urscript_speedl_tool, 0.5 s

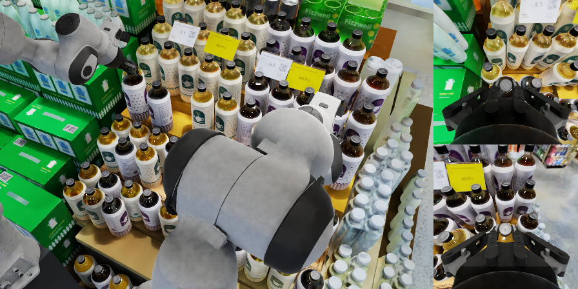R 307 741 688, 38 72 59, 84 0 -54, 29. L -295 741 979, 26 82 50, 89 0 -46, 28. Camera 996, 0 76 65, 100 -1 0

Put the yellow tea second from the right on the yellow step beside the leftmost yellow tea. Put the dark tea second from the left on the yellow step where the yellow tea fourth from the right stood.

speedl(in_tool([0.001, -0.001, 0.000, 0.00, 0.00, 0.00]), a=5) # right
rq_move(254) # right
speedl(in_tool([-0.001, 0.000, 0.000, 0.00, 0.00, -0.01]), a=5) # left
rq_move(255) # left
